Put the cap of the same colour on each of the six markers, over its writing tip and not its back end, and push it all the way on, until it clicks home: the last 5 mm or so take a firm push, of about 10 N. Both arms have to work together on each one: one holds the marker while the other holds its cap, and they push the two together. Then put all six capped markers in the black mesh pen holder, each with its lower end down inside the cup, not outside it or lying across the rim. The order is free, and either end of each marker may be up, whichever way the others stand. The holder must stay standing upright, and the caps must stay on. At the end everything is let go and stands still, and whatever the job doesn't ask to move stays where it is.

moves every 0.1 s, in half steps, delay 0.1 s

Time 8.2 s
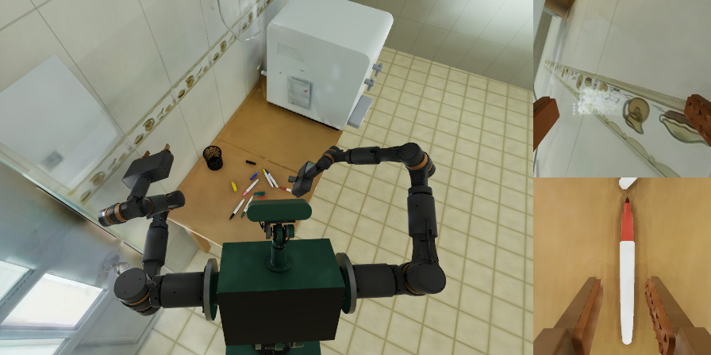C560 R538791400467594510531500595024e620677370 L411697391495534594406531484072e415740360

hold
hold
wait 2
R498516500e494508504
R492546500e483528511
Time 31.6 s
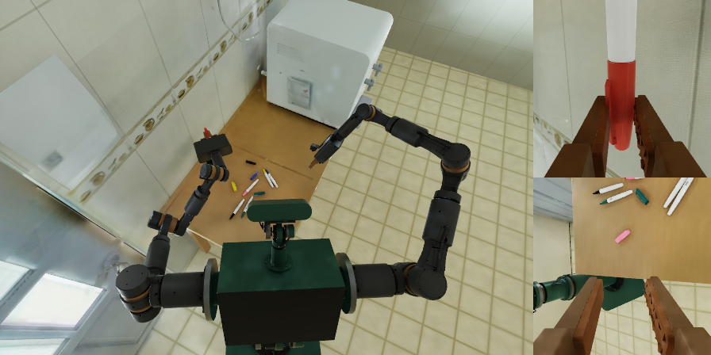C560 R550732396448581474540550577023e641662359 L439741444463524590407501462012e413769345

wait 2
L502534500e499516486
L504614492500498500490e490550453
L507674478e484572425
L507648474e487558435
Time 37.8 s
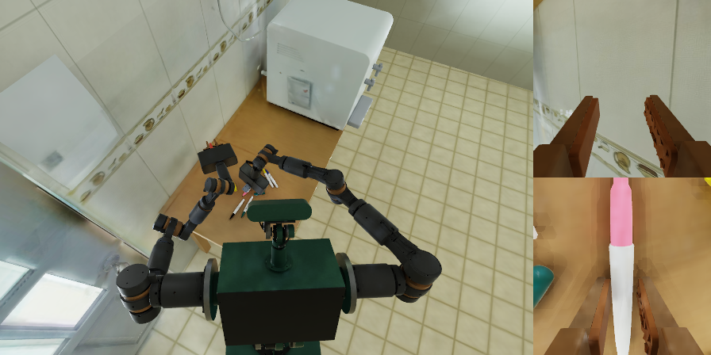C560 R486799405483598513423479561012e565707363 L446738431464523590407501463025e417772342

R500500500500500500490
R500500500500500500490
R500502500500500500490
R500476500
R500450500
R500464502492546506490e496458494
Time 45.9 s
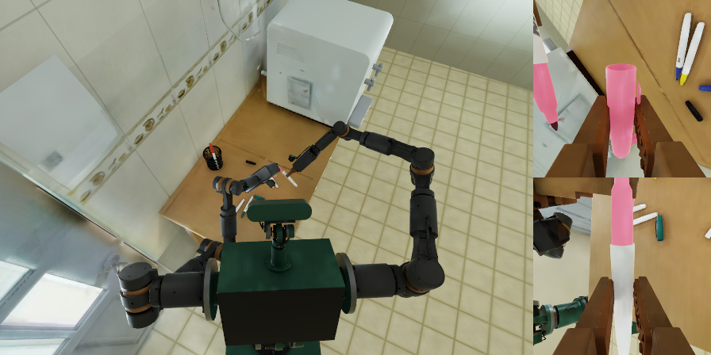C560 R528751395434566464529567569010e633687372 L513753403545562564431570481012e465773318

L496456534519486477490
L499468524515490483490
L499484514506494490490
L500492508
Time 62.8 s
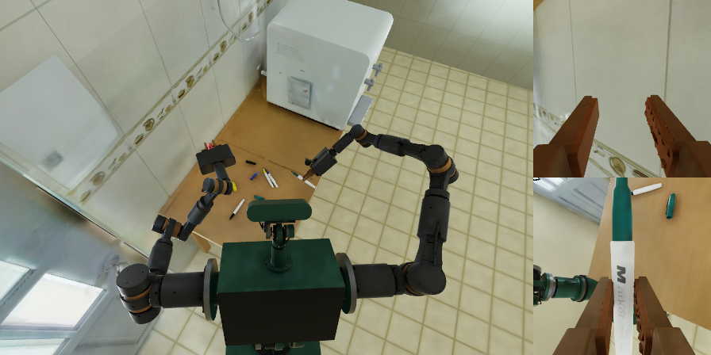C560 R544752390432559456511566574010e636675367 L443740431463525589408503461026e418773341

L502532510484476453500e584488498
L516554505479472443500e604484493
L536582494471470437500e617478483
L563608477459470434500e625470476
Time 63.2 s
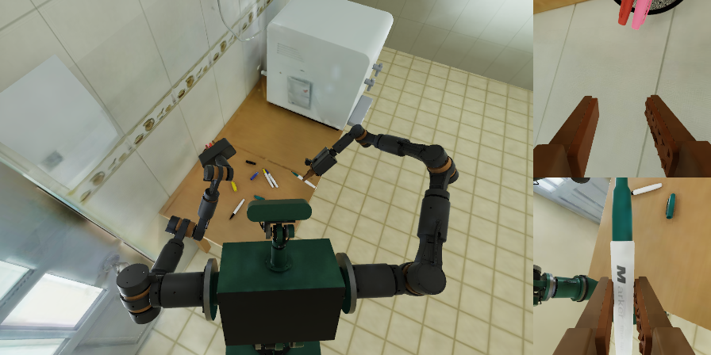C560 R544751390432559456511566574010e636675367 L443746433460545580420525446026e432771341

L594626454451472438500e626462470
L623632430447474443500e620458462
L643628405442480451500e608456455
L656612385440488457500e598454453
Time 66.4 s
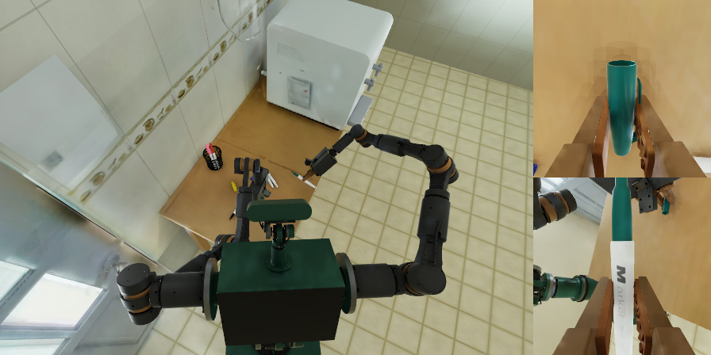C560 R544751390432559456511566574010e636675367 L498793392501600503462503407012e480753320

L531448511532508496490
L532446509532508496490
L532446509532508496490e508520466
L532446509534508496490e501526472
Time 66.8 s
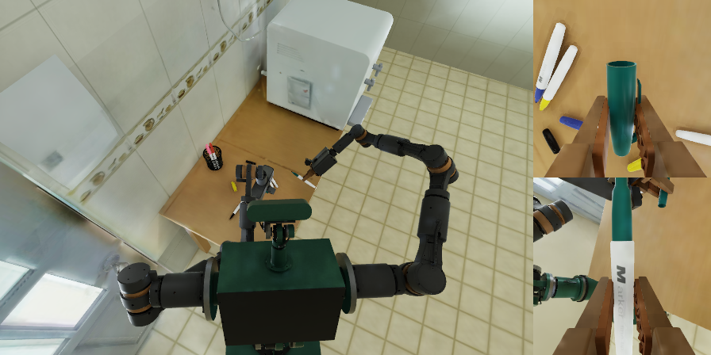C560 R544751390432559456511566574010e636675367 L503783394504597524458523412012e484754313

L527448511534508496490
L530450509532508496490
L530450509532508496490
L532448507532510496490e489526485
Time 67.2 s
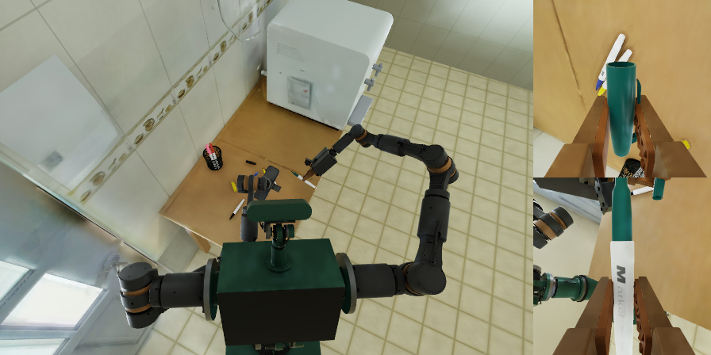C560 R544751390432559456511566574010e636675367 L511769397510586551454549426012e485759306

L530446509532508496490e482530493
L527448511532508498490
L528448509532508498490
L528448509532508496490
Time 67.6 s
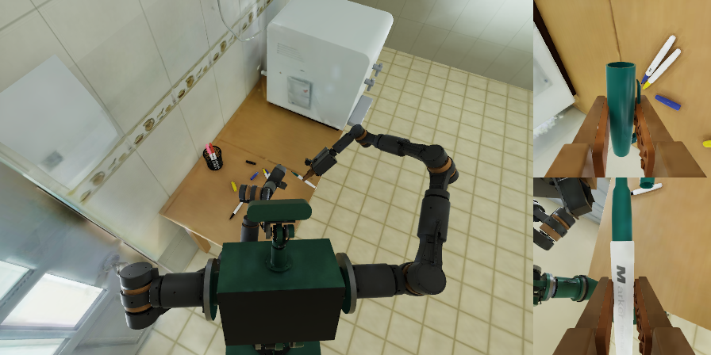C560 R544751390432559456511566574010e636675367 L518757399517570569451567444012e483764302

L529448511532508496490
L527448511532508498490e476526503
L520464507524506497490e480522507
L510480504514502499490
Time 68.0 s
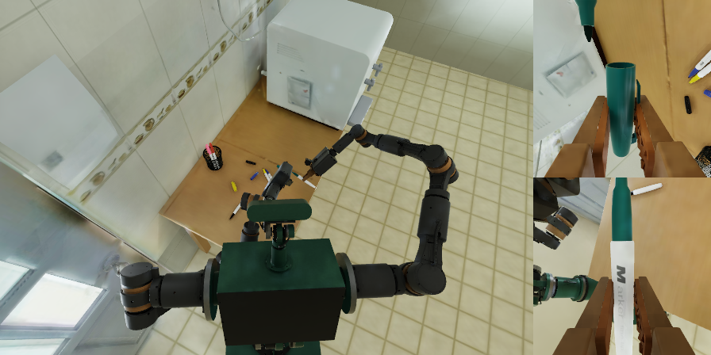C560 R544751390432559456511566574010e636675367 L524745401523551583451580465012e480769301

L504492502
hold
hold
hold
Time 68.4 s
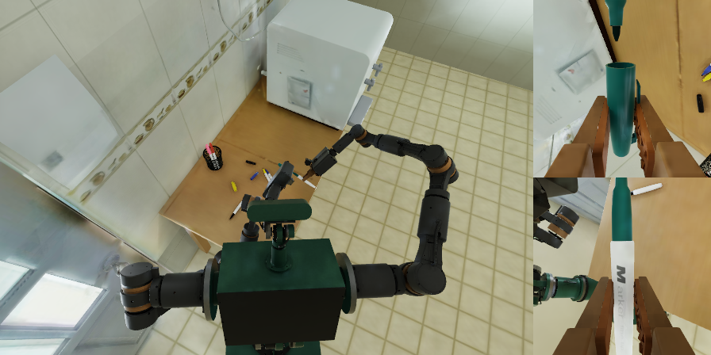C560 R544751390432559456511566574010e636675367 L525744402524547585451581469012e478770301

R498502498 L506502496
R498502496 L510504494
L512506493
L512506495
L512506495
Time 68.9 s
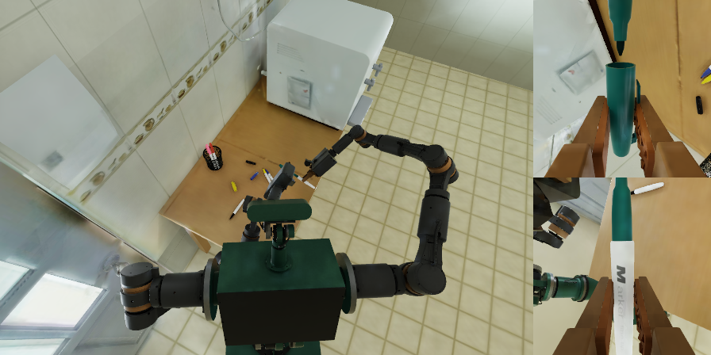C560 R544752390433559456510567574010e636675367 L526744401524547585451581469012e479770300

L510504494
L508504494
L508502496
L506502498
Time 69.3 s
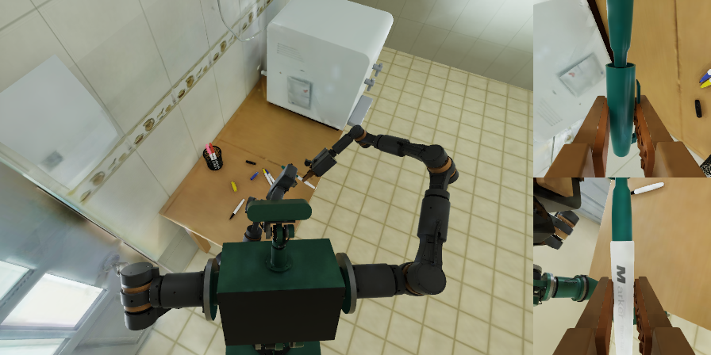C560 R544752390433559456510567574010e636675367 L528745400524547585451581469012e479770299

R498500502 L506502496
R496498504 L506502496
R494498504 L506502496
R494498502 L506502498
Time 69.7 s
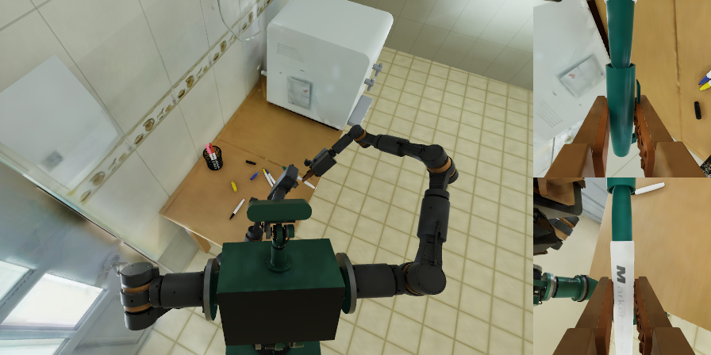C560 R544751390433559456510567574010e636675367 L530746399524547585451581469012e479770299

R496498502 L504502498
R496498504 L504502498
R494498504 L506502498
R494498502 L504502498e494502508
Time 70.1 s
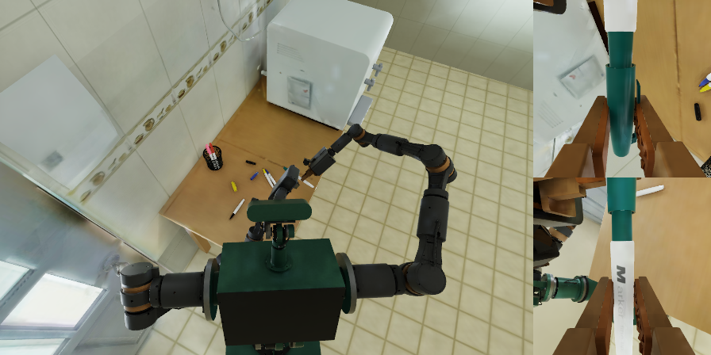C560 R543751390433559456510566574010e635675367 L531746399524547585451581469012e479770298

R496498502 L504502496e494504508
R496498502 L504500498
R496498502 L504502498
R496498502 L504502498
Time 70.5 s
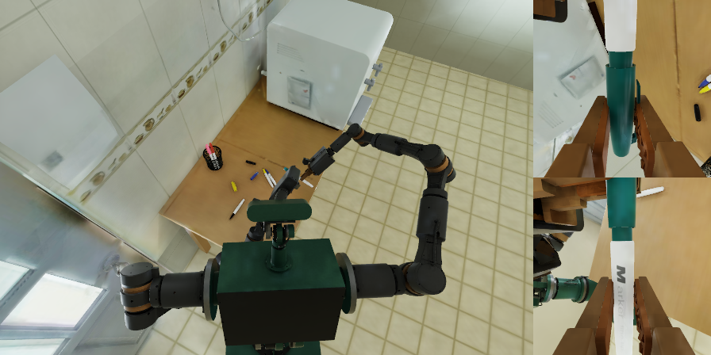C560 R542751391433559456510566574010e634675367 L531746398524546585451582469012e479771299

R494498502 L506502498
R494498502 L506502496
R496498502 L504502496
hold
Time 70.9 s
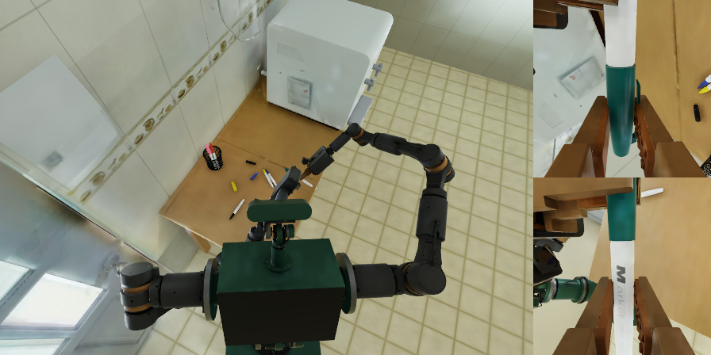C560 R541751391433560456510566574010e634675367 L532747398523546585451581469012e479771299

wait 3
R498500500500502500514
R498498500500502500510
R498498502500500500505
hold
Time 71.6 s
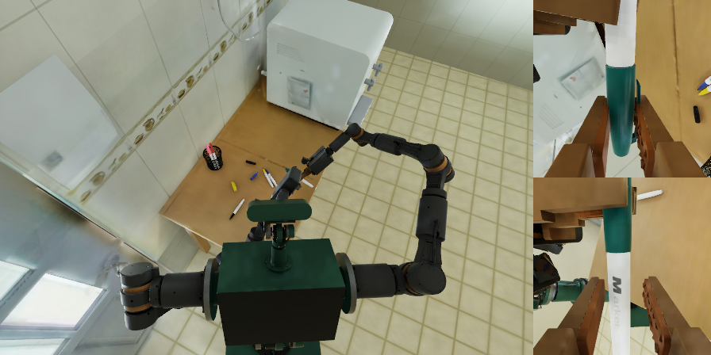C560 R541750391432559456510566574020e634675367 L532747398524547585451581469012e479771299

hold
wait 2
R525480515
R549458530
R554452537
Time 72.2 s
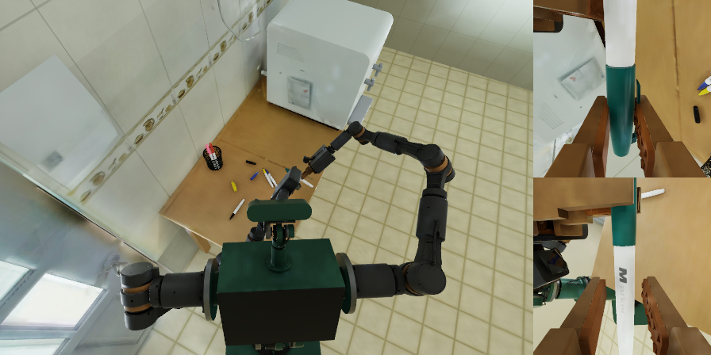C560 R544748393432559455510567573020e634675367 L532747398524547585451581469012e479771299

R554452539
R529474523
R506494506
hold
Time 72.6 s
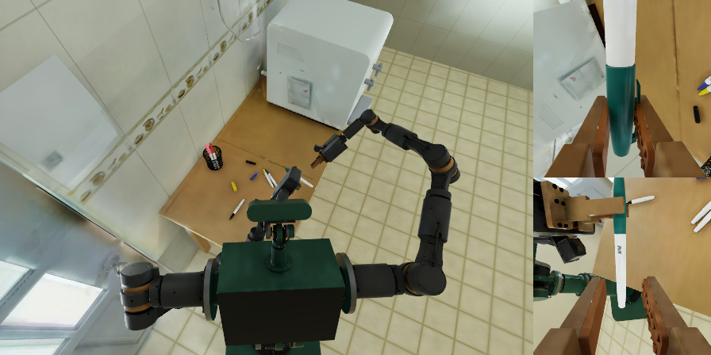C560 R553740399432559457511566574020e637673366 L532747398524547585451581469012e479771299

hold
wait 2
L490502510502500504490e496502506
L458510534507498514490e483512515
L417516562513496529490e465522528
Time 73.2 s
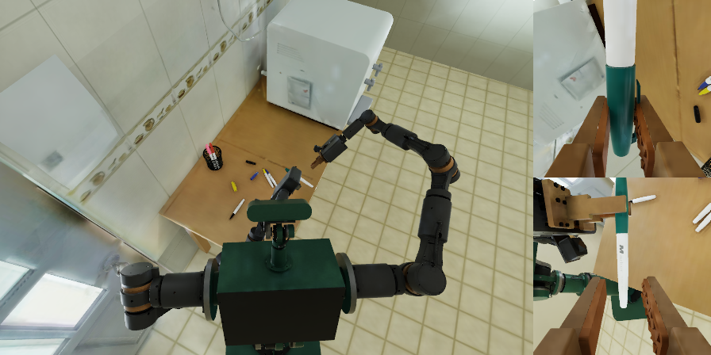C560 R553740399432559456510567574020e637673366 L531747399523546586449581470012e478772300

L376520584516492543490e448530540
L343516599520488553490e434534547
L315508603521486561490e420536550
L297494599519484565490e411534552
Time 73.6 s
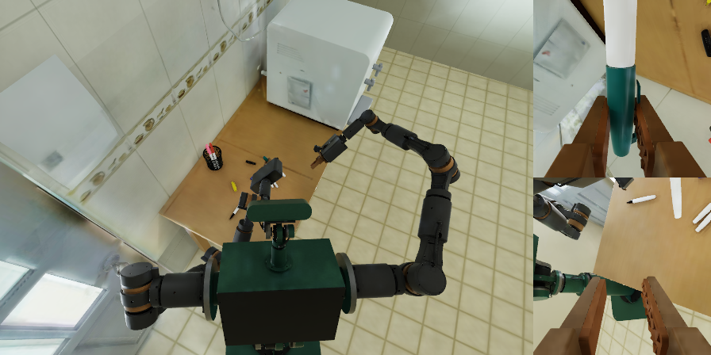C560 R553740399432559456510567574020e637673366 L503751418502539592425562476012e466777308

L290482586517482567490e407528552
L294470570513482565490e410522546
L309462553509482560490e416514540
L338458536506482550490e426508533
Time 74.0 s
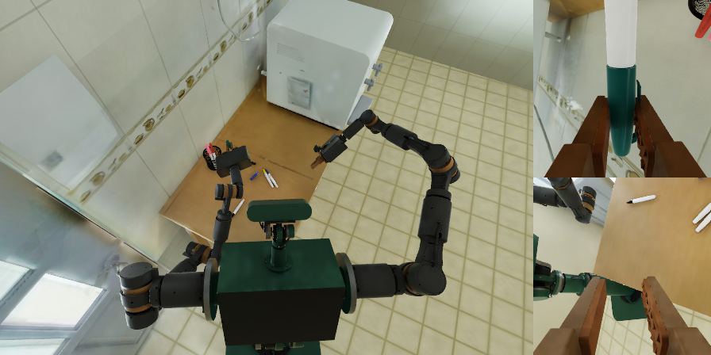C560 R553740399432559456510567574020e637673366 L460747435475522594407523471012e448783318

L381466522504486538490e445504523
L429476513503492522490e467502512
L474494503500496508490e488500505
L494498500
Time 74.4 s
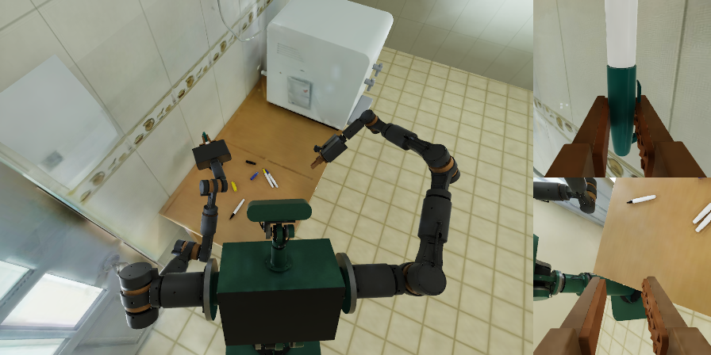C560 R553740399432559456510567574020e637673366 L438741439463512592407501463012e438784322

hold
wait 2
L498534502e493512484
L494614502500498500490e478536447
L494676494e468550418
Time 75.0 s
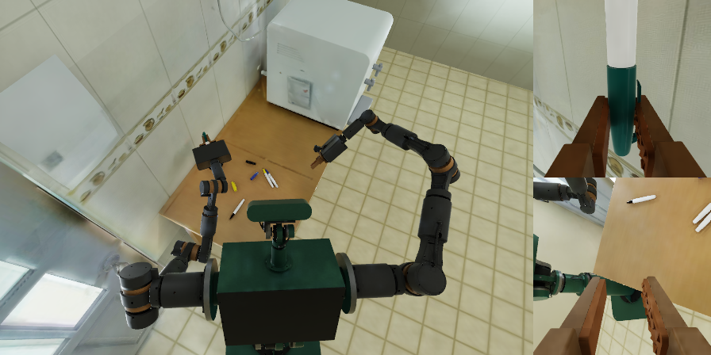C560 R553740399432559456510567574020e637673366 L438745440463510592407502462012e437786320

L499648486e473538431
L501570488e488518467
L500514498
hold
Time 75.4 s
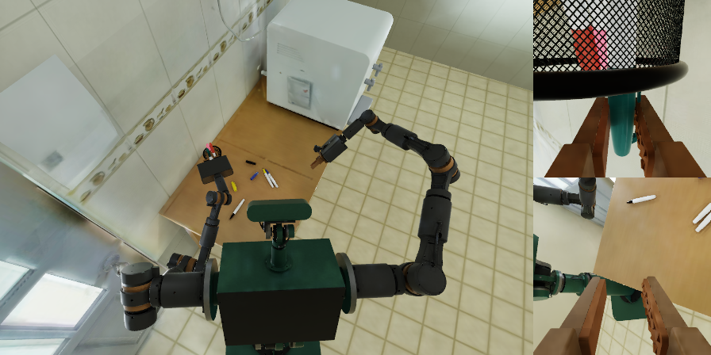C560 R553740399432559456510567574020e637673366 L437770438462513592408500461012e432792309

hold
hold
hold
L500500500500502500514
L500500500500502500514
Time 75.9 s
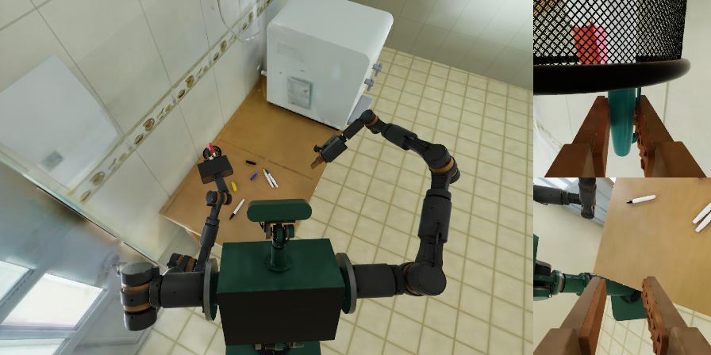C560 R553740399432559456510567574020e637673366 L437769438462512592408501462014e432792309

L500502500500500500510
L500500500
hold
hold
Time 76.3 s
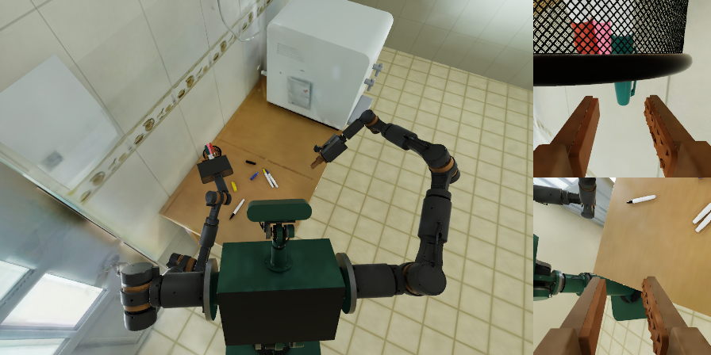C560 R553740399432559456510567574020e637673366 L437769438462512592408501462025e432792309

hold
hold
L507460486
L511420471
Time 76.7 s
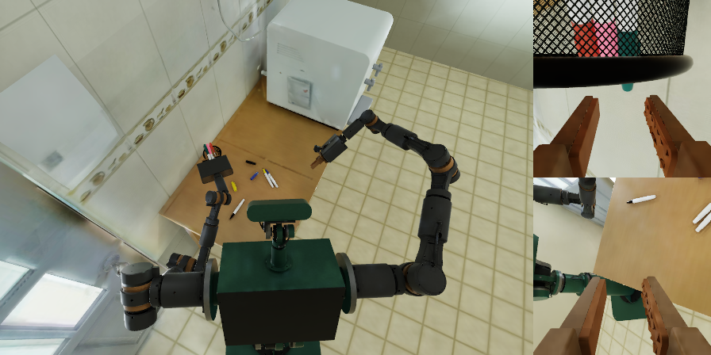C560 R553740399432559456510567574020e637673366 L437768438462512592408500462025e433792310

L513404469
L513406471
L515404469
L515406469
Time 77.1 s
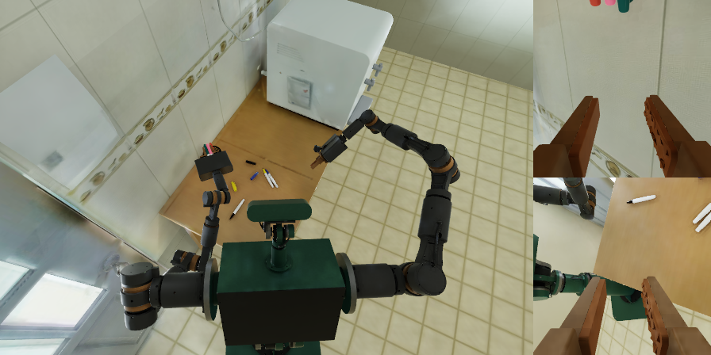C560 R553740399432559456510567574020e637673366 L440749431462512592407500462025e437790312

L509444482
L504486498
L500502500
hold
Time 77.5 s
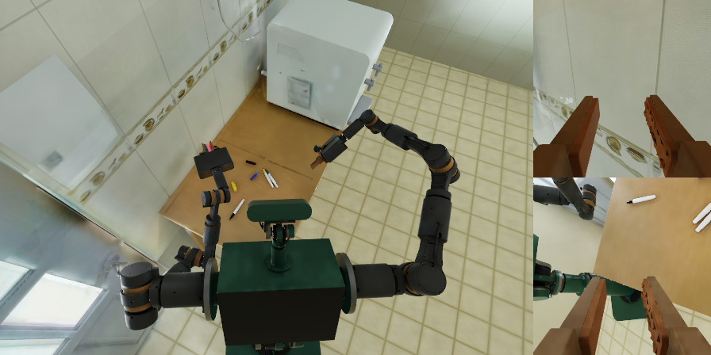C560 R553740399432559456510567574020e636673366 L442738428463511592407501463025e441787316

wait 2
R498506502500500496500e494500502
R488524503498504490500e480500505
R474546503497508480500e464500508
R464566502495512470500e445502511
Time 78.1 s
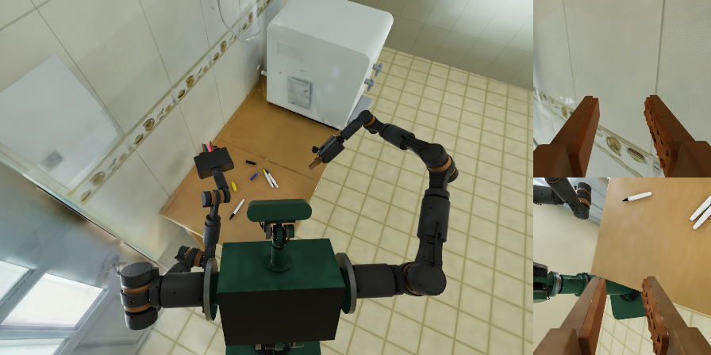C560 R551742399434561457514566574020e635673366 L442738428463511592407501463025e441787316

R456580504496514464500e429502513
R456592506500518460500e415502510
R454598506504520456500e408502506
R454600508508522454500e398506501
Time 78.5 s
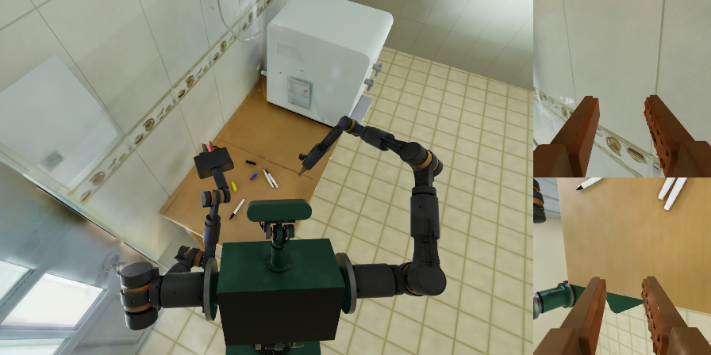C560 R542762401450579464544559568020e618673368 L442738428463511592407501463025e441787316

R453596512514522457500e394506495
R457588514518522459500e392508489
R455578520522522465500e395510483
R455566520525520471500e399510477
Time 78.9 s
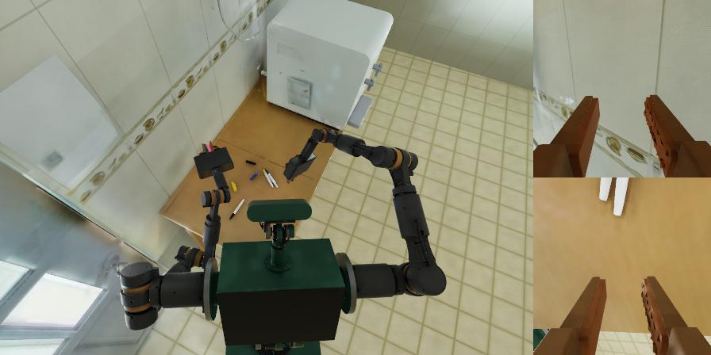C560 R532782404473594481572533561020e596675367 L442738428463511592407501463025e441787316

R455552522527518475500e407508472
R455538520527514481500e419510470
R457528516525512489500e433508471
R463518514520510493500e447506473
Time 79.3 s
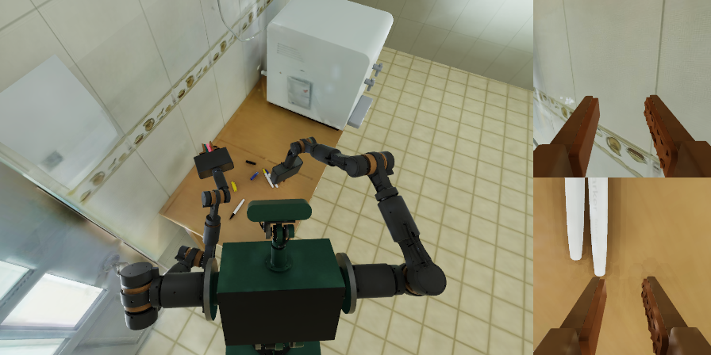C560 R524792409487599501583510555020e579677362 L442738428463511592407501463025e441787316

R472512509516506495500e461506480
R482506505510502498500e477502487
R494502500e490502496
hold
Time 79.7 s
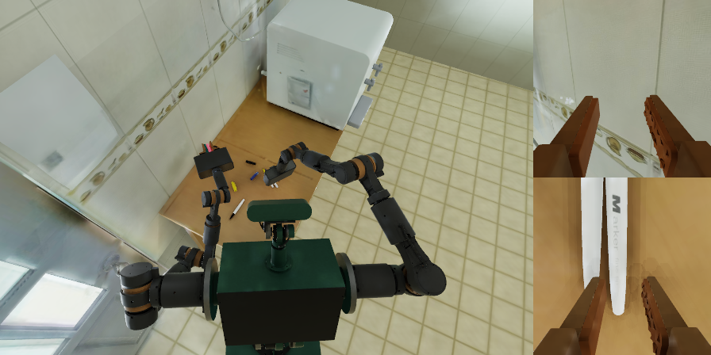C560 R518795411491599514586501551020e570678358 L442738428463511592407501463025e441787316

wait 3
R498502502
R500506502
R500508500
R500506500
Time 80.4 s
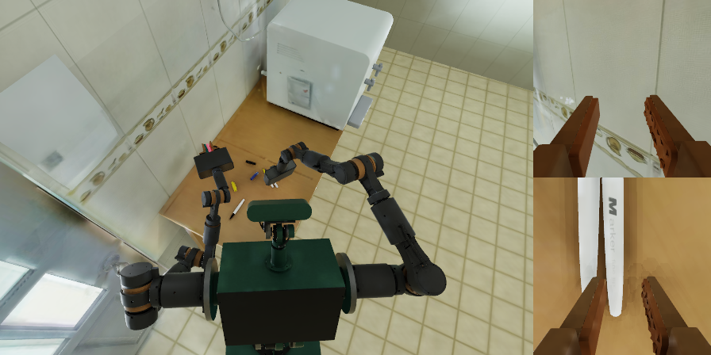C560 R518795412491598515586501551020e570678358 L442738428463511592407501463025e441787316

R498506500
R498506500
R500506500
R500506502
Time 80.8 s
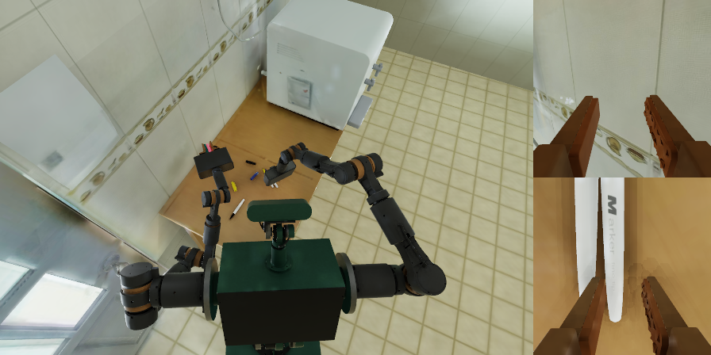C560 R518796412491599515586501551020e570679358 L442738428463511592407501463025e441787316

R500506502
R500508500
R500508500
R498506500
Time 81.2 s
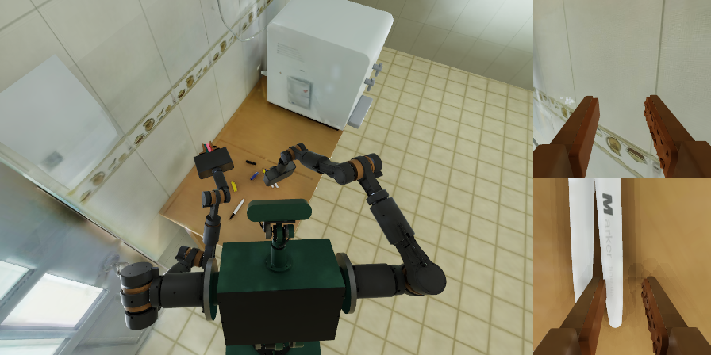C560 R518798412491599515586501551020e570680359 L442738428463511592407501463025e441787316

R498506500
R500506502
R500506502
hold
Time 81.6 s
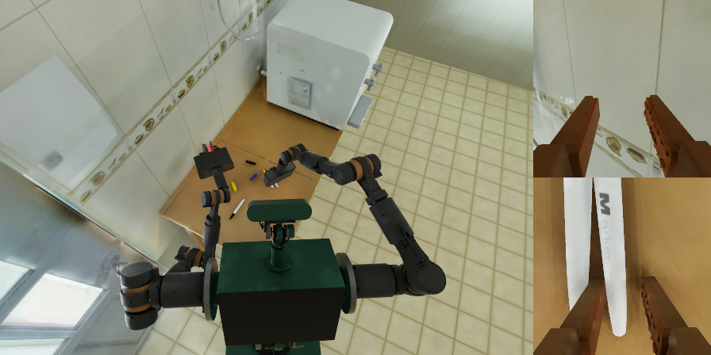C560 R517799413491598515586501551020e569681359 L442738428463511592407501463025e441787316

hold
hold
hold
R500500500500500498480
R500500498500500498480
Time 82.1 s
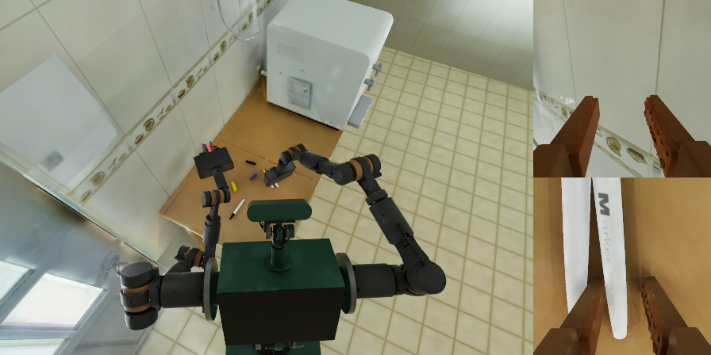C560 R517799413491599515586501551020e569682359 L442738428463511592407501463025e441787316

R500500500500500500489
R500500500500500500491
R498500500500500500491
R500500500500500500491
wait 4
R500476500
R500452500
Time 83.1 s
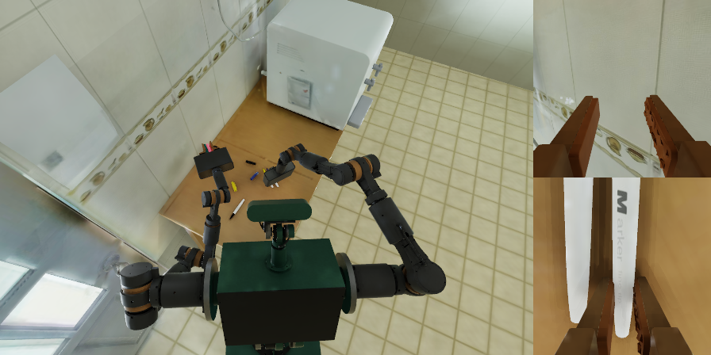C560 R517799412491599514586500551009e570681359 L442738428463511592407501463025e441787316

R506444496491500512491
R512442493485500525491
R516444493483500529491
R516442493483500529491
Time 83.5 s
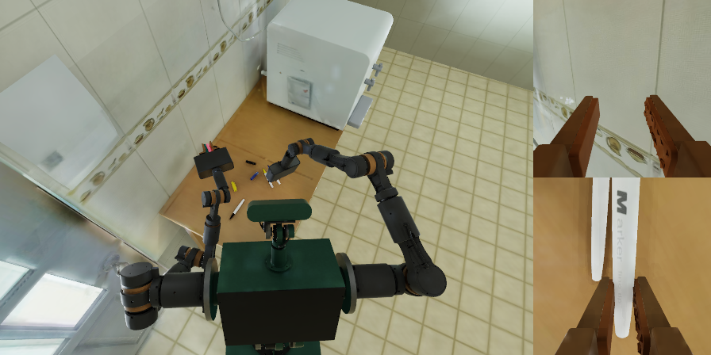C560 R519788411480598507585514551009e580674361 L442738428463511592407501463025e441787316

R518442493483500529491
R518444493483498529491
R516444493483498531491
R516446493483500529491
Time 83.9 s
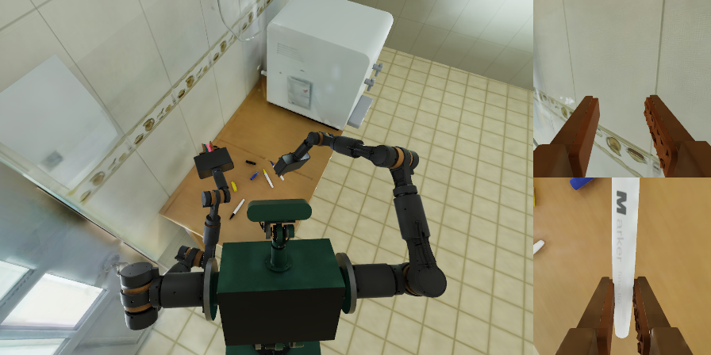C560 R522775409459591494578539549009e598670366 L442738428463511592407501463025e441787316

R512468495489500516491
R506494502
hold
hold
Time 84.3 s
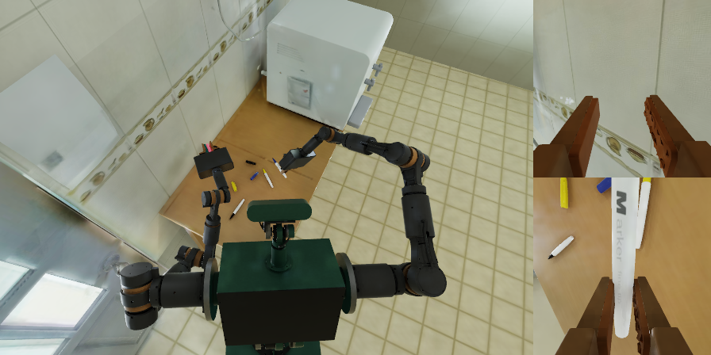C560 R524769409450586489574549546009e608671367 L442738428463511592407501463025e441787316

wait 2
L504508506496500500500e504496504
L513530519486502503500e507490514
L528556533470506507500e513482527
L542580544457512510500e520470537
L556594545449518512500e524464543
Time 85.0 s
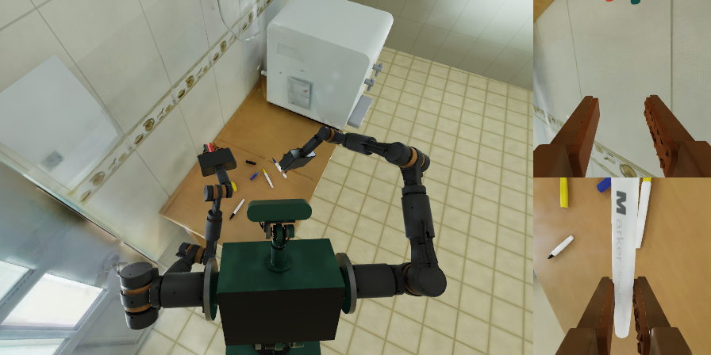C560 R524769409450586489574549546009e608671367 L445749433465525590406491466025e443784320

L570606535441522513500e528454549
L587608522435530515500e532446552
L598604501433538515500e532442552
L599592481435542513500e530440547
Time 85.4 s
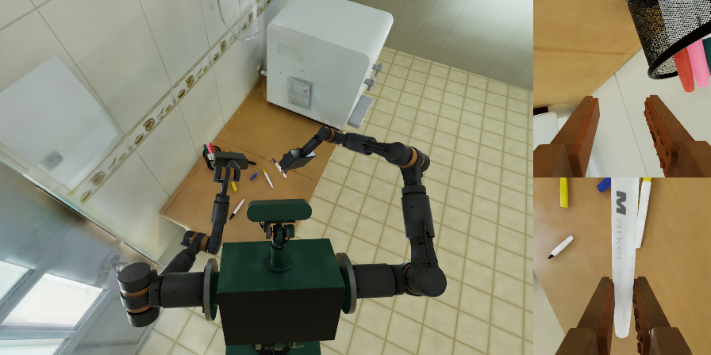C560 R524769409450586489574549546009e608671367 L459770439474557578405472490025e448776328

L598580461437544511500e530440541
L595560446442544507500e528440537
L583542442450542506500e525446531
L567528443460538504500e521454523
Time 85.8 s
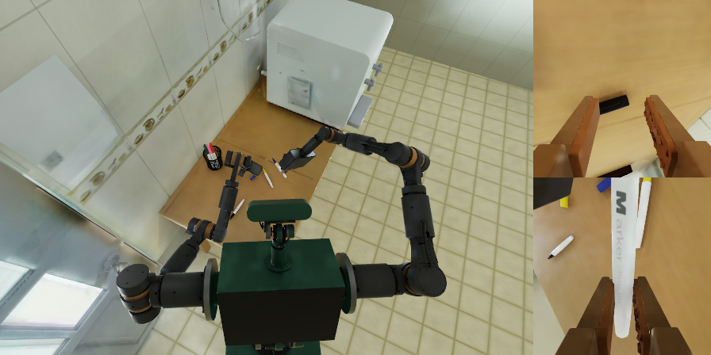C560 R524769409450586489574549546009e608671367 L482790429491589544414471541025e455763338

L548516454470528503500e515466515
L529506473482516501500e510478510
L510500490494506502500e504492504
hold
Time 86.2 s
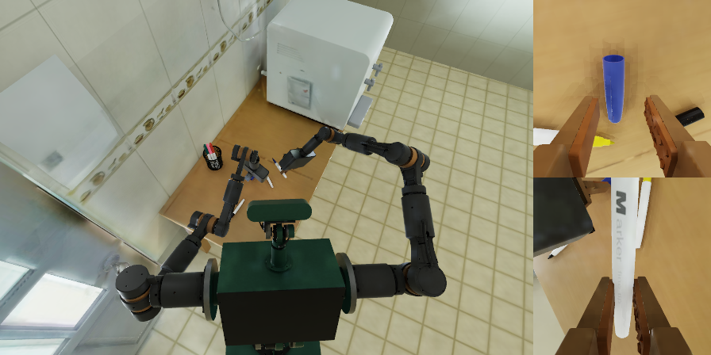C560 R524769409450586489574549546009e608671367 L491793421495596528423479560025e458756341

hold
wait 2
L502510502e498504498
L504528506500504500500e496508496
L502532506500506500500e496510494
